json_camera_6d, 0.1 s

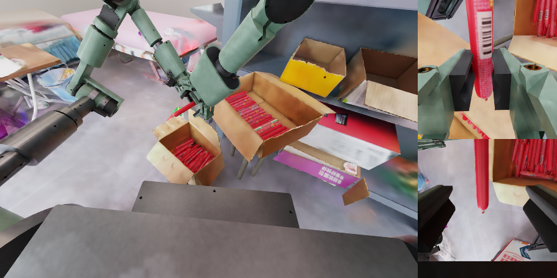R -58 -108 450, -45 17 88, 57 81 14, 58. L -54 -145 537, 52 75 40, -58 -4 82, 14. Base. Head 5 52. Camera 876, 0 -62 -79
{"right": {"position": [-0.058, -0.108, 0.450], "rotation": [0.688, -0.561, 0.461, 0.569, 0.811, 0.138], "gripper": 0.058}, "left": {"position": [-0.054, -0.145, 0.537], "rotation": [-0.626, 0.662, -0.413, -0.577, -0.037, 0.816], "gripper": 0.014}, "base": [0.000, 0.000, 0.000], "head": [0.088, 0.906]}

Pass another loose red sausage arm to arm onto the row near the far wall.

{"right": {"position": [-0.062, -0.111, 0.452], "rotation": [0.688, -0.562, 0.459, 0.567, 0.811, 0.145], "gripper": 0.032}, "left": {"position": [-0.054, -0.145, 0.537], "rotation": [-0.625, 0.662, -0.413, -0.578, -0.037, 0.815], "gripper": 0.000}, "base": [0.000, 0.000, 0.000], "head": [0.085, 0.904]}
